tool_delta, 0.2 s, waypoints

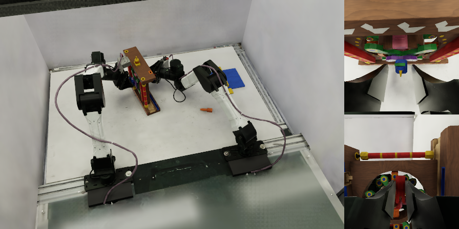R -156 1044 1106, -95 2 32, 2 100 -1, 17. L -213 1022 1026, 80 45 40, 43 3 -90, 46. Camera 1148, 0 78 62, 100 0 0

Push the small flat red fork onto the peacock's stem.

R499490501502500499483 L491502504500499498499
